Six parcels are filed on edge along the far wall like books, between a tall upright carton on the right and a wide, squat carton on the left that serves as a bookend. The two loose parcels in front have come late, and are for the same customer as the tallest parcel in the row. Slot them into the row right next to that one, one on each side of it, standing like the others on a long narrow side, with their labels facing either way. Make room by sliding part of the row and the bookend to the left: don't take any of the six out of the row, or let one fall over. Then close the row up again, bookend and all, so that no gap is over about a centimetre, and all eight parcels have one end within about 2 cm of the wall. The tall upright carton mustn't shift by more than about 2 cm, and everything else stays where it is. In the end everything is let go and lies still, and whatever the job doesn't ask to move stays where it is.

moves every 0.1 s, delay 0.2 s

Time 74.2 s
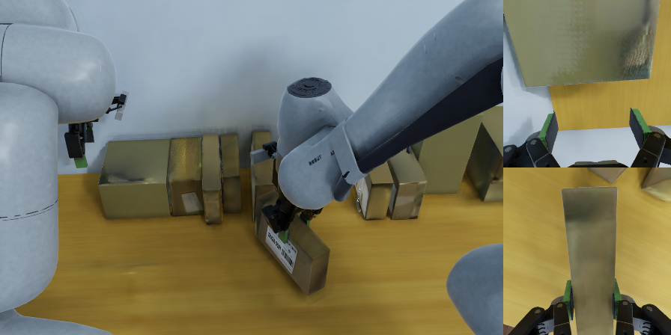C540 R526693436499600506587498548044e586556360 L410688490500600499505499400087e436573384

R536490505501518506490
R535488505501517506490
R535488504501517506490
R533487511502517505490
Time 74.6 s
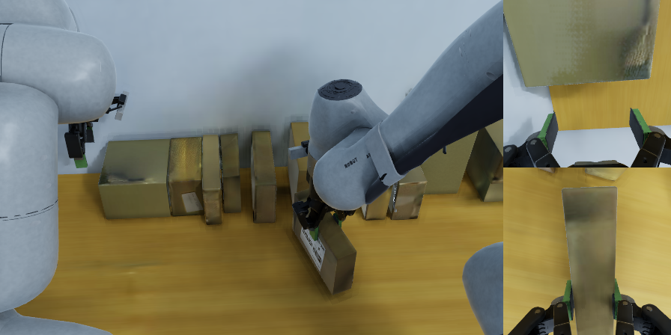C540 R542695438502600507595495531044e593556360 L410688490500600499505499400087e436573384

R531487519502516505490
R528488524502515504490
R519489535502510503490
R509488545502507502490
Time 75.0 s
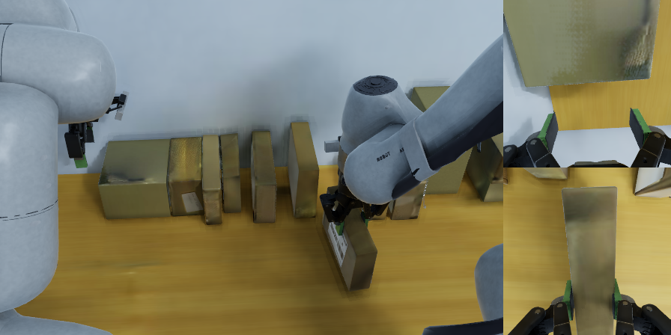C540 R555695441501600507599498513044e601557359 L410688490500600499505499400087e436573384

R500489548502504502490
R496490550503501499490
R495490543504499497490
R495490546504499496490
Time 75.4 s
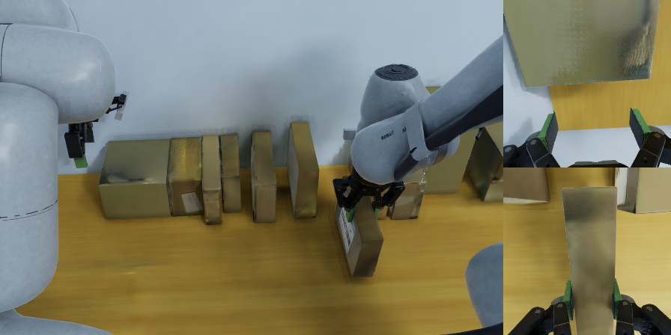C540 R559694449497600505600503504044e601557362 L410688490500600499505499400087e436573384

R495491543503499497490
R497495547
R496499548
R494504545
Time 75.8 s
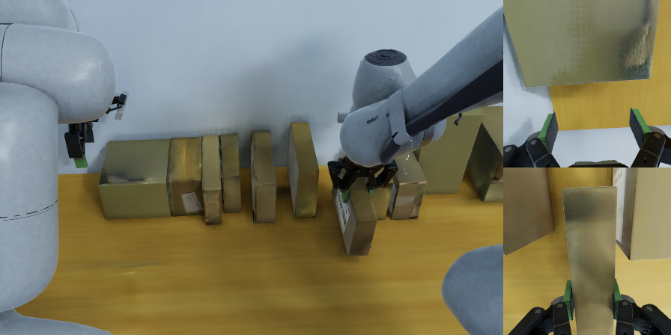C540 R559692462500600510600499505044e596559368 L410688490500600499505499400087e436573384

R492511546497500503490
R493515547497500503490
R493516535497500502490
R494518532497500501490
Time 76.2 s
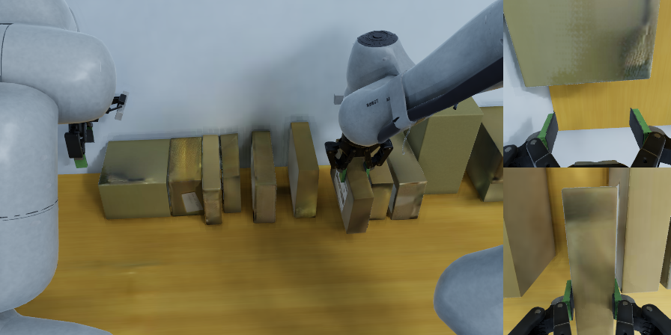C540 R559689473502599511600498505044e599562375 L410688490500600499505499400087e436573384

R495519529
R496517524
R497517523
R497517521
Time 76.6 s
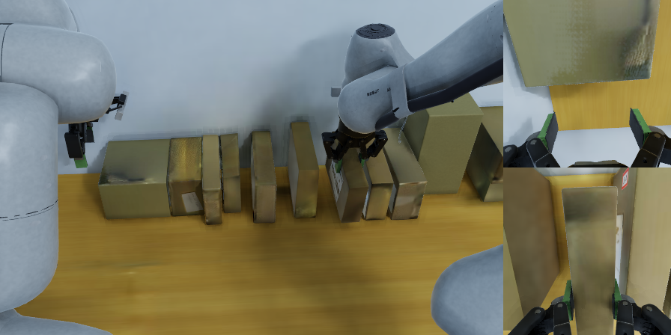C540 R557691484499599510600500506044e604568384 L410688490500600499505499400087e436573384

R498518519
R498518517
R498518514
R499519511
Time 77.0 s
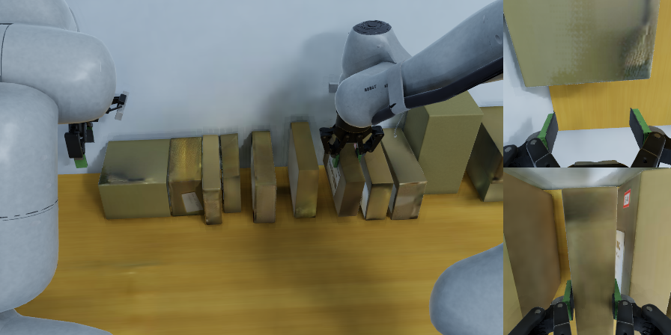C540 R557692489499599510600501506044e604571388 L410688490500600499505499400087e436573384

R499520510
R500519507
R500520506
R500521505
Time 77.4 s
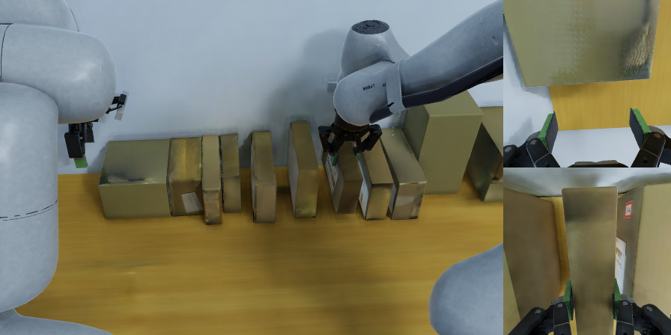C540 R556693492498599510600501506044e604574391 L410688490500600499505499400087e436573384

R500519504
R499517503
R499516502
R500515502
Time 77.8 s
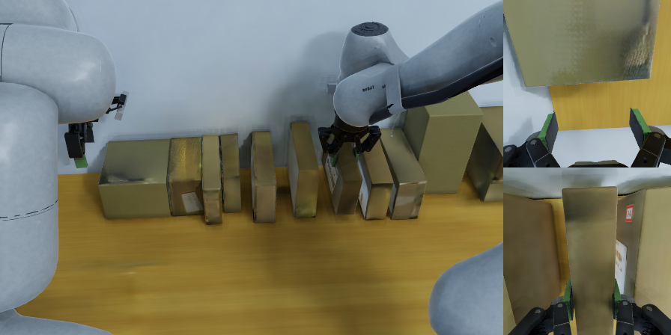C540 R556695493498599510600501506044e605575392 L410688490500600499505499400087e436573384

R500513501
R499510501
R500505501
hold
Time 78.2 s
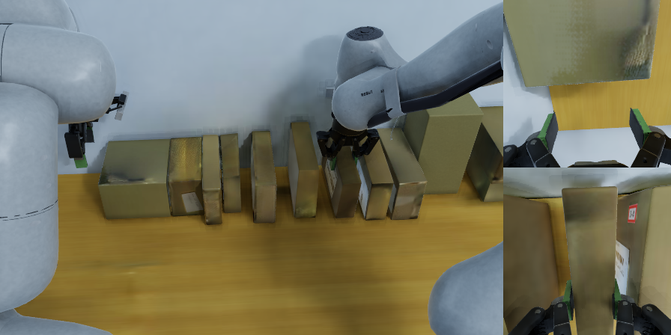C540 R556698493500600509600500505044e605577395 L410688490500600499505499400087e436573384

hold
R501498499
R501498499
R501498499
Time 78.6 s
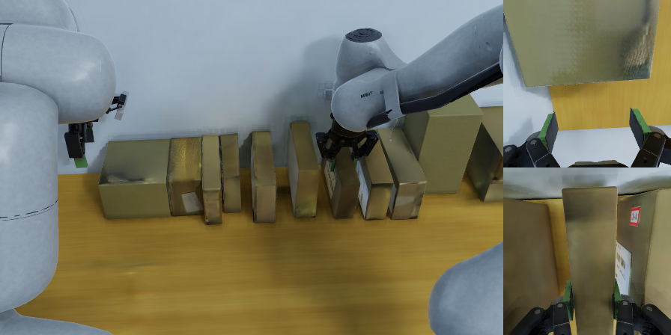C540 R556699494500600508600500505044e605578396 L410688490500600499505499400087e436573384

R501499499
R501498499
R501499499
R501499499
R501498499
R501499499
R501499499
R501499499
R501499499
R501499499
R501499499
R501499499
R501499499
R500499499500500500514
R500499498500500500511
R500500498500500500511
R500500498500500500505
R500502497
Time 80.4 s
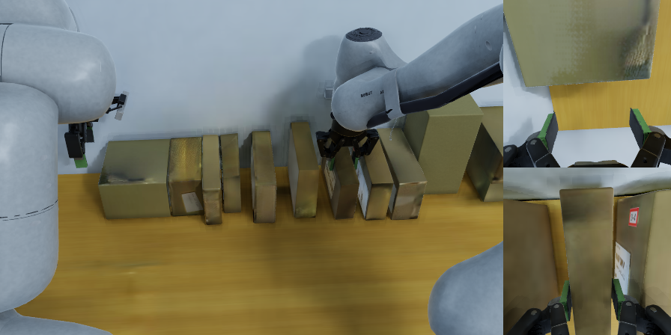C540 R556698494500600509600499505052e605578395 L410688490500600499505499400087e436573384

R499503497
R499503498
R499502499
hold
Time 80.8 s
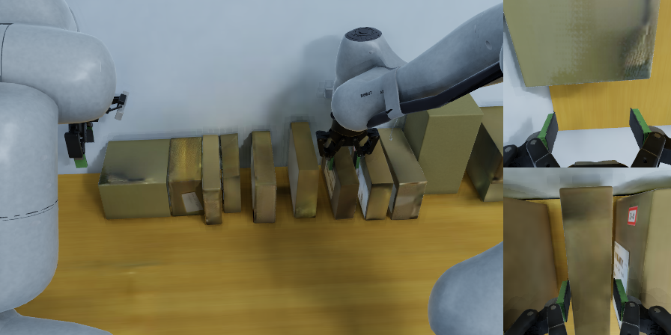C540 R556698494501600509600499505055e605578395 L410688490500600499505499400087e436573384

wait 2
R499490500 L502511500
R499480499 L504522500
R499466496 L506532501
R500455493 L507538501
R502453490 L508537500
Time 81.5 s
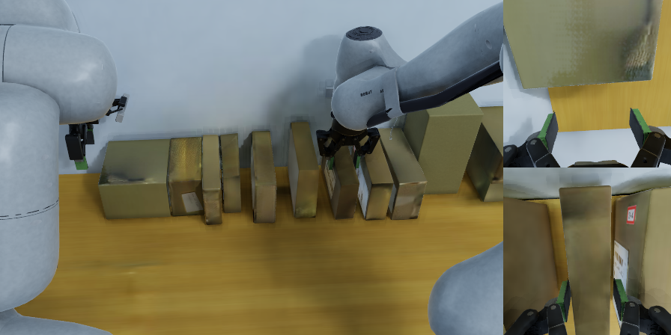C540 R556696494500600509600499504055e604576394 L410691490500600499505499400087e436574386

R509455480500498500500 L511527499
R514459472502498500500 L515517499501498498500
R518463466502498499500 L518509499502498498500
R522467462504498499500 L521503499502497498500
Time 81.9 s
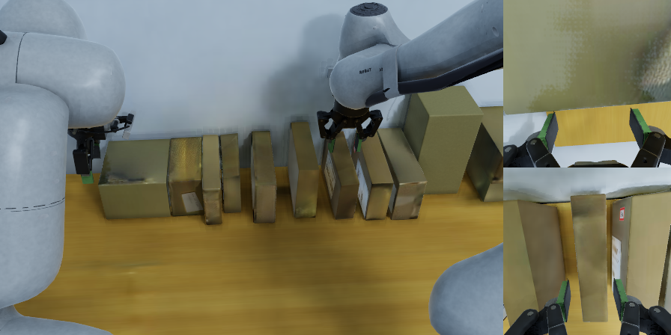C540 R556685494499599510600500504055e603571388 L411700490498600498503498400087e437577390

R524469461506499498500 L522501498502496498500
R526470460507499497500 L523500497501496498500
R529471460507499496500 L525500496501497498500
R532470460508499493500 L529500495501497498500
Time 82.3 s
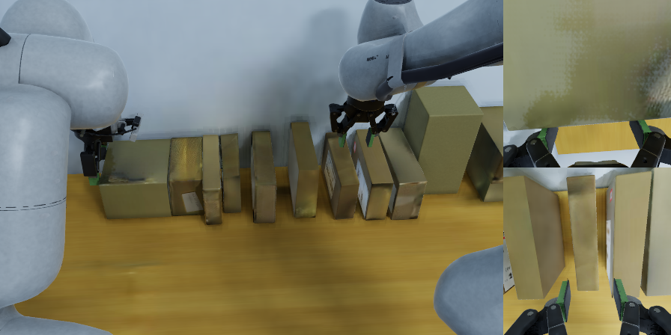C540 R560673484495599514600505504055e596561371 L415702492499600499502499400087e438578390

R533468462509499491500 L533500495501497498500
R531465463510499491500 L535500494500497498500
R526463464510499493500 L536500494500497498500
R521464464508498496500 L536500493500497498500
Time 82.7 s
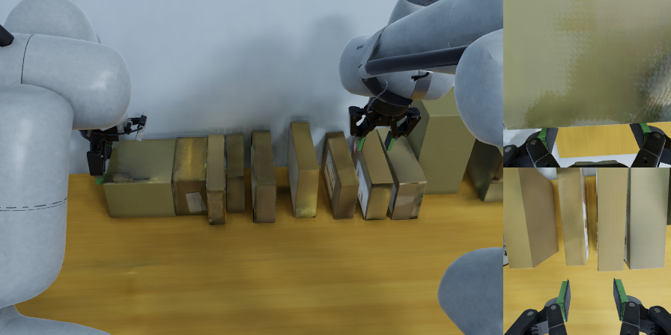C540 R568667472495598519600505504055e574556352 L419702492499600500503500400087e439578390

R518466462507498498500 L537499493500497499500
R516468462506497499500 L537499493500497499500
R513471464505497500500 L536499493500497499500
R510474466505497500500 L539499493500497499500
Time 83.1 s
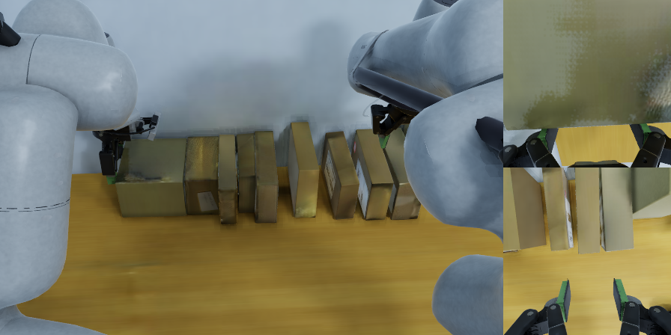C540 R577657463499596528600500503055e561558333 L425703493499600500503500400087e441578390

R508477469504497500500 L542498493
R502485478502497500500 L544498493
R497491486501496501500 L546498493
R493496493500496501500 L546497494
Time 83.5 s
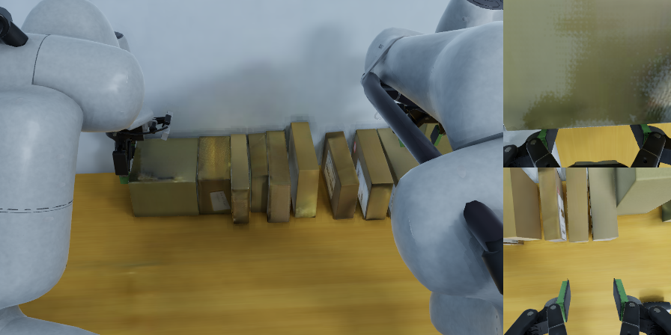C540 R582650455500594533600499502055e557562320 L432703493500600500503500400087e443578390

R492499496499496501500 L546497494
R492499498499496502500 L547497494
R492499498499496502500 L546497495
R493498499499497501500 L537497495
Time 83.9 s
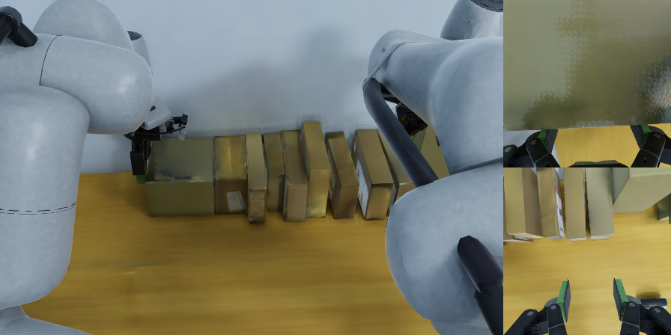C540 R583648452501594535600498502055e555564316 L442703493500600500504500400087e446578390

R495498499 L534497496
R497497500 L531497496
R498497501 L529498496
R499497501 L530498496
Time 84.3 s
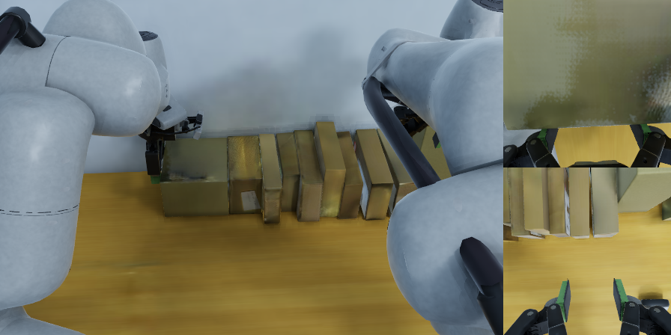C540 R582649451499594534600499504055e555564316 L449703493500600500504500400087e448578389

R500498501 L529498496
L528499496
L528499496
L528499497
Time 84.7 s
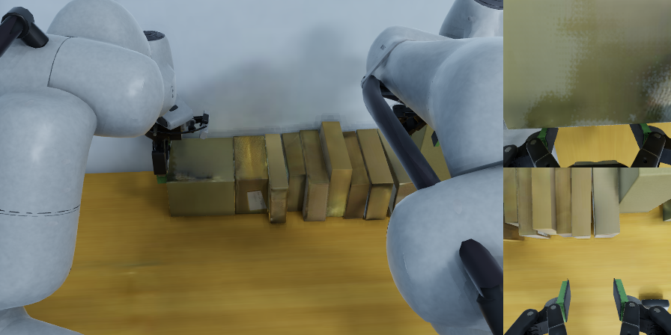C540 R581648451499594534600499505055e555564315 L453702493500600500504500400087e449578389

L530499497
L530499497
L529499497
L527499497
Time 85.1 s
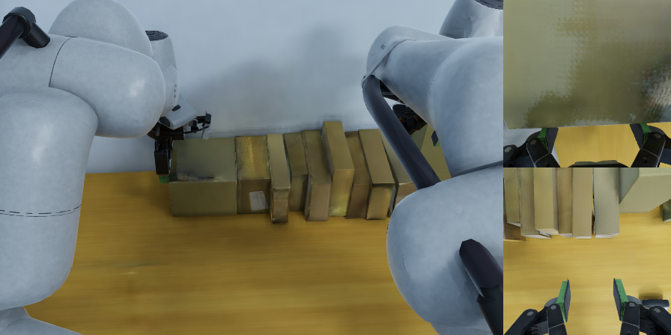C540 R581648451499594534600499505055e555564315 L454702493500600500504500400087e449578389

L526500497
L525500496
L525500496
L525500496
L525500496
L525500496
L516499497
L506499498
L495495498
L483492499
L482472496
L484453493
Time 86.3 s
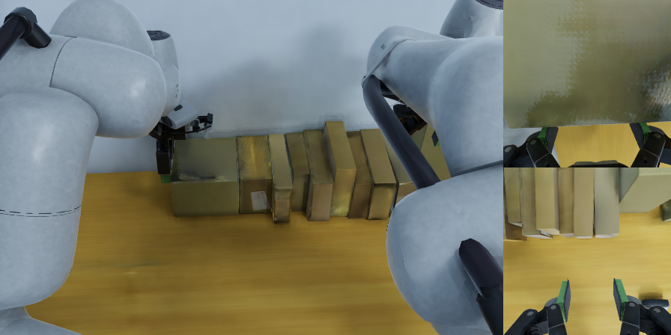C540 R581648451499594534600499505055e555564315 L455702493500600500504500400087e450579389

L490438479
L494430466
L498434450
L499442435
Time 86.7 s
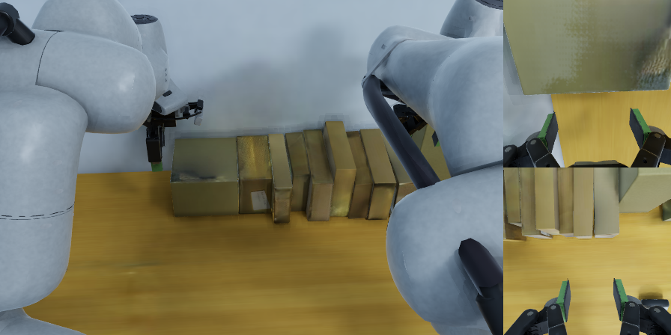C540 R581648451499594534600499505055e555564315 L450692494500600500505500400087e447574385

L500450427
L502455424
L502463432
L502470442
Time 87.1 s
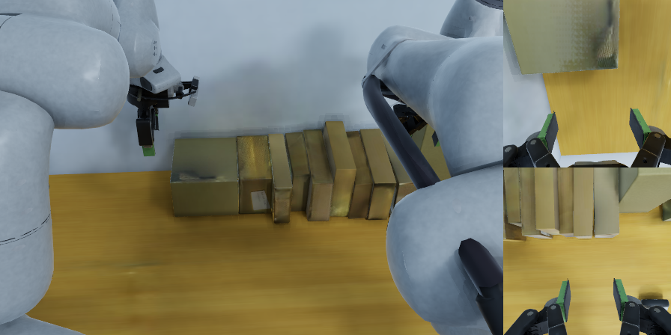C540 R581648451499594534600499505055e555564315 L450674482501600500504500400087e443564371

L501483458
L501493471
L501499480
L501502485
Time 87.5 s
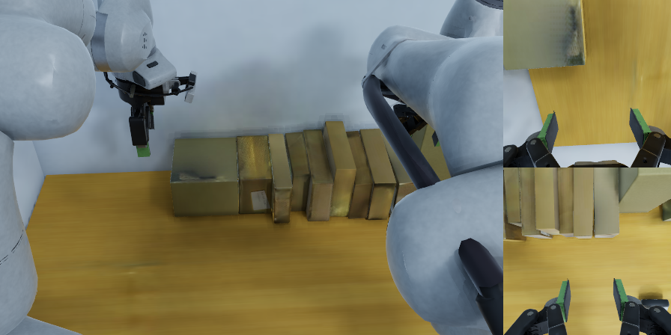C540 R581648451499594534600499505055e555564315 L450665470501600500503500400087e439558358

L502501487
L502499489
L501497492
L500496496
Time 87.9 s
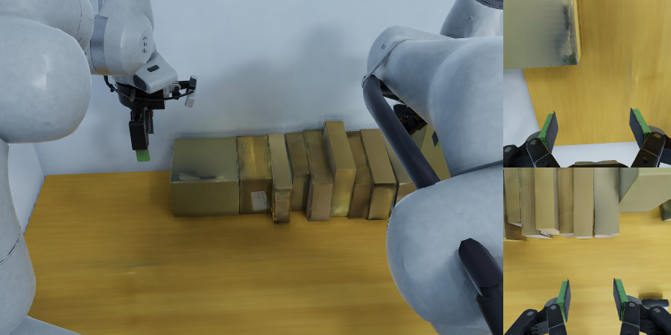C540 R581648451499594534600499505055e555564315 L450665467500600499505499400087e439557356

L498497499
L498499501
L499501502
L499502502
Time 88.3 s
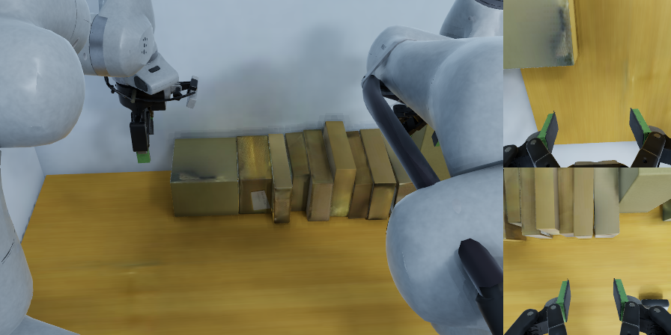C540 R581648451499594534600499505055e555564315 L451664465500600500505500400087e438556353

L500502503
L500502503
L500502503
L500502503
L500502502
L500502502
L500502502
L500502502
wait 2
